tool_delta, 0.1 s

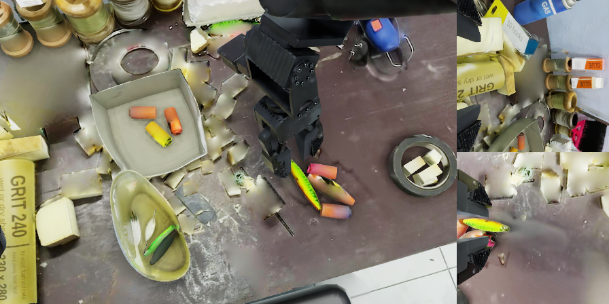R 113 718 217, 20 94 -26, 80 0 60, 27. L -376 623 112, 0 57 82, 100 0 0, 82. Camera 767, 0 95 31, 100 0 0

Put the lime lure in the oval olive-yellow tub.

R507499518500500500501
